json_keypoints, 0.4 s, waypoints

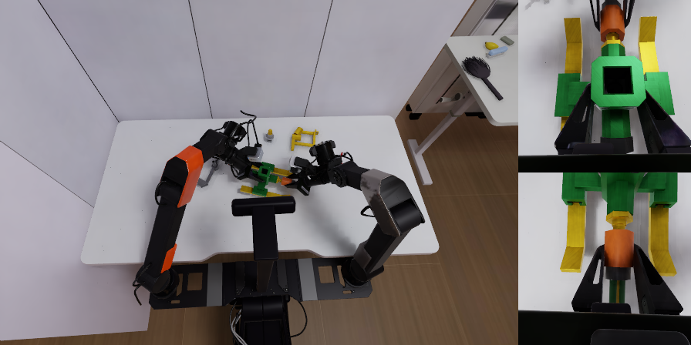R 287 -108 73, 20 69 -70, 95 -31 -3, 28. L 315 -23 78, -26 -76 -59, -95 31 1, 40. Camera -144 24 921, 49 -3 -87, -5 -100 1
{"right": {"points": [263.0, -191.0, 156.6, 264.5, -100.8, 73.8, 310.2, -115.6, 72.5]}, "left": {"points": [346.3, 68.1, 148.9, 286.8, -13.8, 78.0, 343.7, -32.6, 77.2]}}

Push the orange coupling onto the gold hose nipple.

{"right": {"points": [267.2, -179.8, 156.8, 281.0, -93.3, 74.1, 300.1, -99.2, 73.5]}, "left": {"points": [345.6, 67.0, 148.2, 304.9, -21.3, 77.1, 323.9, -27.5, 76.8]}}
